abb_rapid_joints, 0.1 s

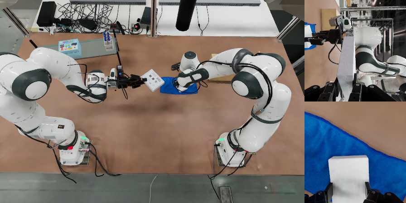R joints 42 23 -7 -129 3 151 7, 439 -220 37, 0 -3 -100, 44 -90 2, 59. L joints -5 5 -30 -151 -127 108 73, 331 55 265, 9 -100 0, 0 0 100, 25. Camera -204 25 1159, 40 -2 -91, 1 -100 2
T_ROB_R: MoveAbsJ [42.3,22.7,-7.0,-129.1,3.0,151.5,7.4], vmax, fine, tool0;
T_ROB_R: g_MoveTo 59.2;
T_ROB_L: MoveAbsJ [-5.3,5.5,-30.4,-150.5,-126.9,108.5,73.2], vmax, fine, tool0;
T_ROB_L: g_MoveTo 24.7;

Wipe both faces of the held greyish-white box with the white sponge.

T_ROB_R: MoveAbsJ [41.1,23.4,-6.0,-127.4,4.5,151.3,5.8], vmax, fine, tool0;
T_ROB_R: g_MoveTo 20.0;
T_ROB_L: g_MoveTo 0.0;
